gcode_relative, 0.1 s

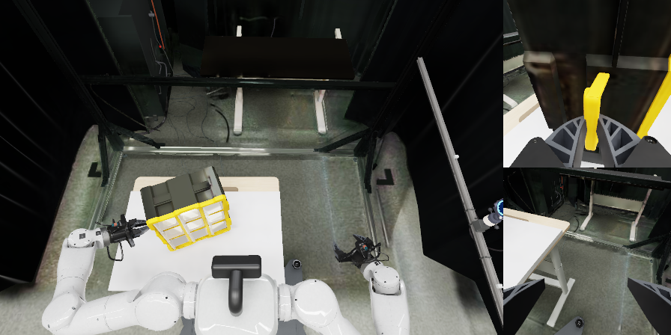R 261 -425 220, 77 28 -57, 35 -94 2, 89. L 325 402 207, 45 -78 -43, -86 -50 1, 16. Camera -91 -32 1409, 51 0 -86, 1 -100 1

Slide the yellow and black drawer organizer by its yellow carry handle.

T2 G91 G1 X-1.0 Y0.1 Z0.4 A0.1 B0.1 C-0.1 S0.0
